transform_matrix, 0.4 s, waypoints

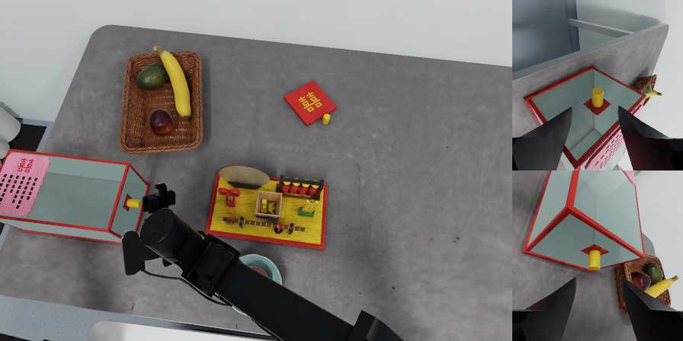R 298 238 122, 48 69 -54, 72 3 69, 50. L 285 593 124, 67 -32 -68, 71 -1 70, 49. Camera 144 5 765, 38 4 -92, 11 -99 0
right matrix: -0.496 0.721 0.483 0.298 0.721 0.033 0.692 0.238 0.483 0.692 -0.536 0.122; gripper: 0.050
left matrix: 0.228 0.711 0.666 0.285 0.949 -0.008 -0.316 0.593 -0.220 0.703 -0.676 0.124; gripper: 0.049

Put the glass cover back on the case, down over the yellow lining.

right matrix: -0.492 0.709 0.506 0.290 0.714 -0.004 0.700 0.246 0.498 0.706 -0.504 0.118
left gripper: 0.050
